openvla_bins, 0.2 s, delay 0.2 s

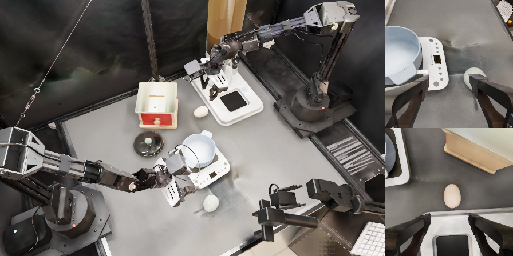R 57 -130 1086, -22 61 76, -41 -76 50, 52. L -2 166 923, 75 9 66, 39 74 -55, 51. Camera 977, 1 -55 -84

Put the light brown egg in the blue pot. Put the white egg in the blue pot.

128 128 128 128 128 128 255 133 132 127 103 116 129 255
